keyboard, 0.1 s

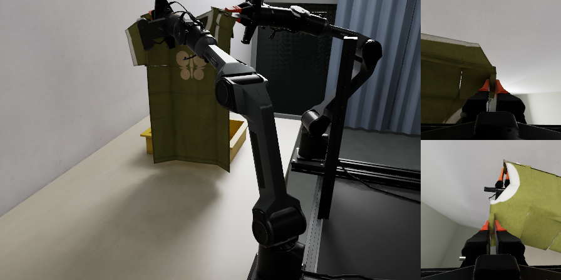R 54 86 1085, -92 -10 -38, -17 97 15, 11. L -163 99 1142, -50 -10 86, -17 -96 -21, 12. Camera 596, 0 40 92, 100 -1 0

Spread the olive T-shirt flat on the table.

R> x11 L> x12
